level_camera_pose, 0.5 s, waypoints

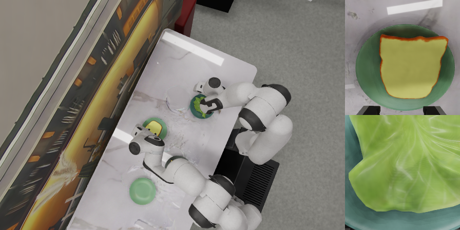R 241 1345 284, 1 100 -4, -94 2 33, 76. L -133 1246 16, 21 93 30, -83 1 56, 39. Camera 1361, 0 99 10, 100 0 0
R560836321501600496406502533076 L467812254521593530417501556039

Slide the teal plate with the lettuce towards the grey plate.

R556835307500600499407501536078 L466812254522593530417501556040
